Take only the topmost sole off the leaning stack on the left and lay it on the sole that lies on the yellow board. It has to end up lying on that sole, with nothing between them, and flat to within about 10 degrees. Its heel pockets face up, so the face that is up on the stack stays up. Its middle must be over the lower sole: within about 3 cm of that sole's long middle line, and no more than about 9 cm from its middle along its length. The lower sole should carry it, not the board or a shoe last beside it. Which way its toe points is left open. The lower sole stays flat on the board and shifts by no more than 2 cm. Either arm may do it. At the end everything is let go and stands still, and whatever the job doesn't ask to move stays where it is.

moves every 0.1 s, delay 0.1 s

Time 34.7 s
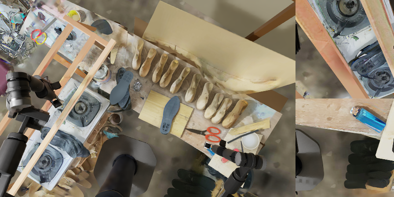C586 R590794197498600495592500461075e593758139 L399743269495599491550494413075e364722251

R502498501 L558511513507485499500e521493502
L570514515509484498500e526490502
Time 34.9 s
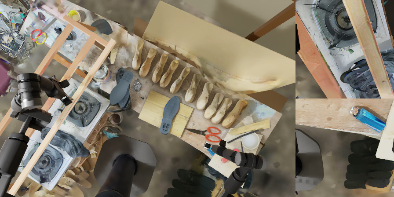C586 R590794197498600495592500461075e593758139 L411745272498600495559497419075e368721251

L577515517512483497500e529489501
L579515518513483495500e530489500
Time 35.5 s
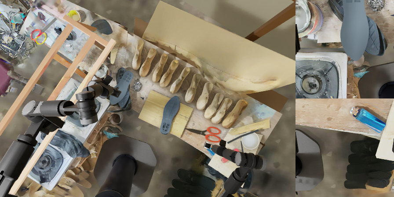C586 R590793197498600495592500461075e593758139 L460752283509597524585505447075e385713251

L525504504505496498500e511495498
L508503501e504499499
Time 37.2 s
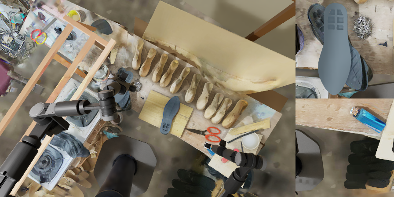C586 R590793197498600495592500461075e593758139 L474769290511596526588503452075e392716248

L498575517495498503500e510518491
L491576516495498504500e509518490
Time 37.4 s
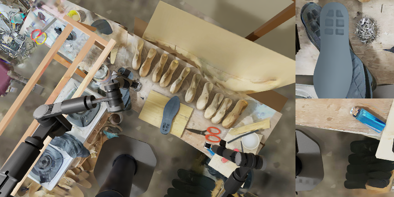C586 R590793197498600495592500461075e593758139 L475784295509597523588503453075e394719246

L486571513496499504500e509517490
L485561509498499503500e506515492
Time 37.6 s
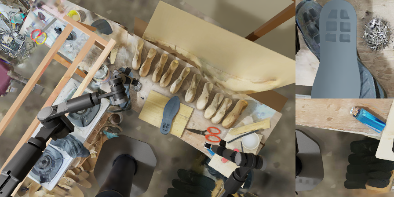C586 R590793197498600495592500461075e593758139 L474796298507598520588504453075e396722245

L486547505499499503500e505511494
L489528502e504506496
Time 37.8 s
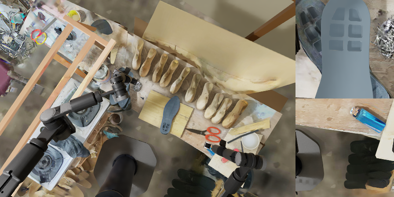C586 R590793197498600495592500461075e593758139 L471811301505598519588505453075e397725243

L495511500e502503498
L498503500
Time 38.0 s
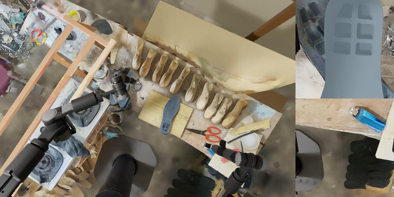C586 R590793197498600495592500461075e593758139 L469816301503598519588506454075e397727242

hold
hold
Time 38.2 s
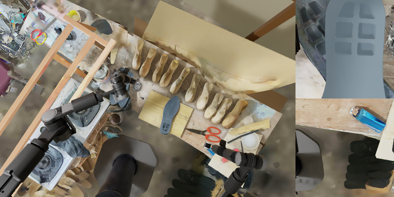C586 R590793197498600495592500461075e593758139 L469816301503598519588506454075e398727242

hold
L503505501
L507509502
L507508501
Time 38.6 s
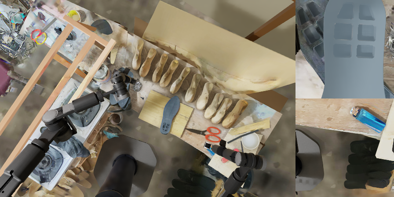C586 R590793197498600495592500461075e593758139 L469818301503598519588506453075e399727241

L504509501e514507490
L502511502e511509490
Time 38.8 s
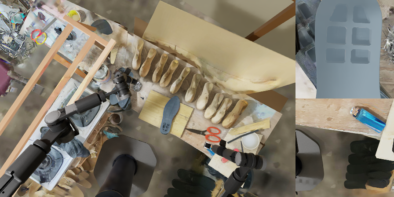C586 R590793197498600495592500461075e593758139 L471819302503598519588507453075e402727240

L503509497
L501507498
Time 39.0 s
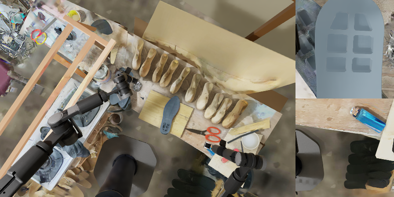C586 R590793197498600495592500461075e593758139 L471821303503598519588506453075e404728238

L500508501
L500507501
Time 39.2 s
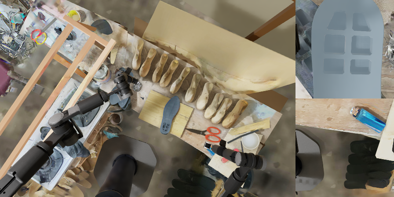C586 R590793197498600495592500461075e593758139 L471823303503598519588506453075e404728238

L500505500
L500505501
